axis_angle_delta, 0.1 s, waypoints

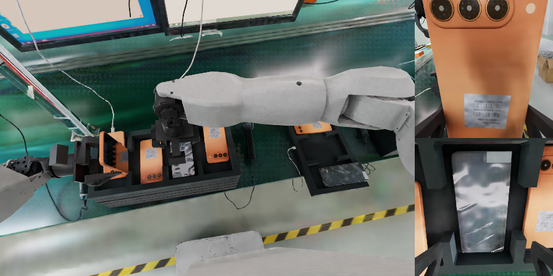R 456 107 222, -2 3 -100, 0 100 3, 89. L 394 260 305, 0 -100 0, -99 0 -16, 75. Base. Head -9 63. Camera 168 49 803, 45 -6 -89, -15 -99 -1

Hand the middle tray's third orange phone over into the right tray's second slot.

right position: -0.3 -0.3 1.0; rotation: 0.68 0.50 -0.53 7.6; gripper: 9.0
left position: 0.1 -0.1 0.0; rotation: -0.04 -0.09 1.00 0.3; gripper: 3.5
base: 0.0 0.0 0.0
